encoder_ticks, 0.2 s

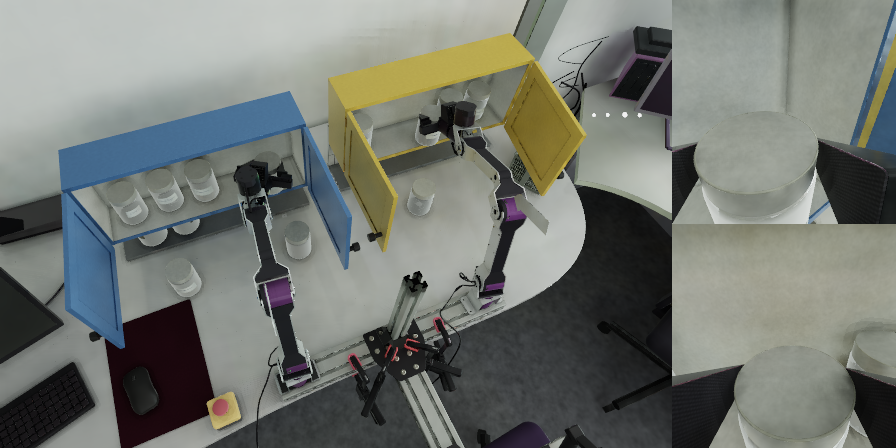R joints -12 106 82 5 -10 -4, 555 -383 273, 94 -3 -34, -3 -100 1, 78. L joints -6 107 80 11 24 8, 552 170 276, 83 -50 -24, -51 -86 0, 74. Camera -294 315 1273, 49 -21 -85, -38 -92 1
1906,3255,2977,2102,1932,2008,78,1984,3269,2962,2175,2323,2137,74

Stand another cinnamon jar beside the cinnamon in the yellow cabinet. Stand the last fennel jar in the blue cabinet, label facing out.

1922,3357,3107,2085,1943,2018,38,1963,3387,3103,2152,2306,2127,34
